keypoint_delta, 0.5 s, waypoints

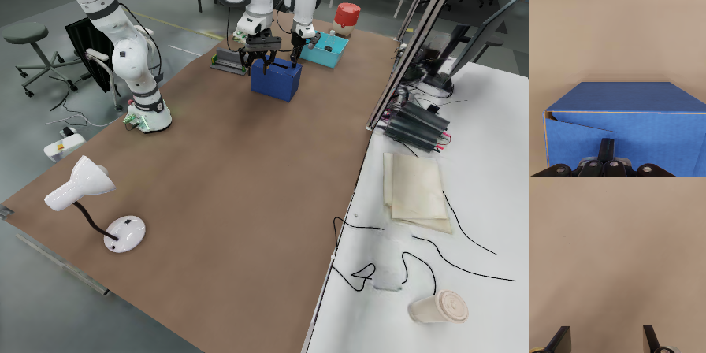R 1 531 888, 0 100 0, -97 0 -25, 60. L 202 685 1239, -1 100 1, -41 0 -91, 0. Camera 858, 5 81 58, 100 -6 0

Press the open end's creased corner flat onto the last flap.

R500500500495500499504500501 L487464517500499500500499500
